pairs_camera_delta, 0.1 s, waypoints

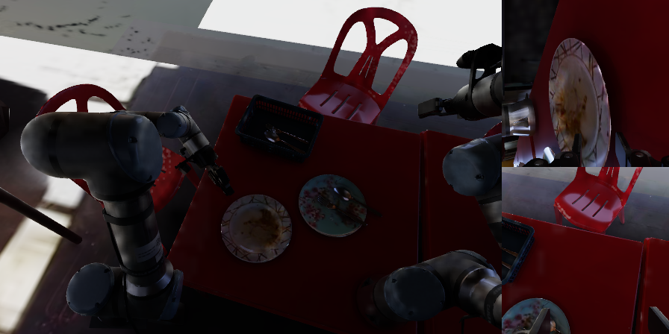R 454 -127 741, 3 3 100, 100 2 -3, 87. L -75 83 1037, 56 83 10, -31 10 94, 35. Camera 997, 0 -49 -87

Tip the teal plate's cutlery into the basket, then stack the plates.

L: position x=-8 y=-24 z=-22 rotation rx=-0.2 ry=+0.5 rz=-0.2 grip=+1
